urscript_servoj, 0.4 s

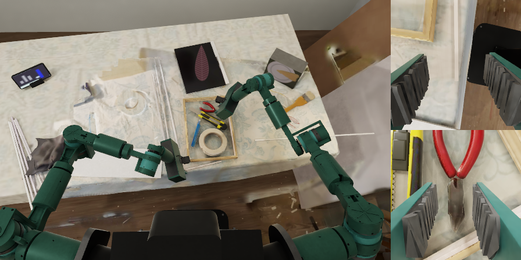R joints -39 78 68 -52 39 83 -39, 590 -142 45, 15 32 -94, 90 -44 -1, 29. L joints 14 84 2 -99 -67 75 -33, 308 29 61, 6 -26 -96, -97 -24 0, 47. Camera 2 -15 1155, 40 -1 -92, -1 -100 1
servoj([-0.6791, 1.3665, 1.1872, -0.9076, 0.6733, 1.4414, -0.6731]) # right
rq_move(162) # right
servoj([0.2440, 1.4667, 0.0306, -1.7266, -1.1675, 1.3089, -0.5840]) # left
rq_move(104) # left

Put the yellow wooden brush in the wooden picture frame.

servoj([-0.6678, 1.3641, 1.1851, -0.9220, 0.6717, 1.4606, -0.6566]) # right
rq_move(168) # right
rq_move(106) # left
